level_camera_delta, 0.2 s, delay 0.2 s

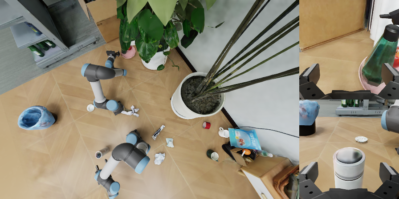R -453 1190 -343, -55 25 80, 82 0 57, 85. L -430 1259 906, 5 43 90, 100 1 -5, 85. Camera 1437, 0 97 22, 100 0 0

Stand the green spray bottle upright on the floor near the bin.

R500500500500500500501 L567519510507510499501
